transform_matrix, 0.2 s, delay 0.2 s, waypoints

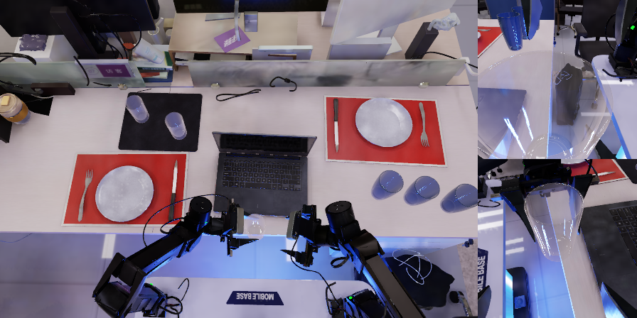R 193 -88 186, 14 80 -58, 98 -18 -2, 87. L 217 4 137, 0 -96 -27, -100 -1 1, 59. Camera 1 2 1209, 38 5 -92, 3 -100 -4
right matrix: 0.125 0.983 0.137 0.193 0.569 -0.184 0.802 -0.088 0.813 -0.023 -0.582 0.186; gripper: 0.087
left matrix: 0.016 -1.000 0.001 0.217 -0.269 -0.005 -0.963 0.004 0.963 0.015 -0.269 0.137; gripper: 0.059

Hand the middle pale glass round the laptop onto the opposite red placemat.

right matrix: 0.128 0.980 0.151 0.212 0.569 -0.197 0.798 -0.026 0.812 -0.017 -0.583 0.178
left matrix: 0.013 -1.000 -0.002 0.216 -0.269 -0.002 -0.963 0.005 0.963 0.013 -0.269 0.137; gripper: 0.044
